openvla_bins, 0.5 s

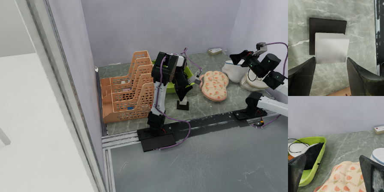R 553 -238 1180, -33 -76 55, 90 -8 42, 89. L 233 9 1254, 40 82 41, -2 46 -89, 52. Camera 923, -1 -74 -67

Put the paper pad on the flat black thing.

128 128 128 128 128 128 255 127 128 129 128 127 128 108
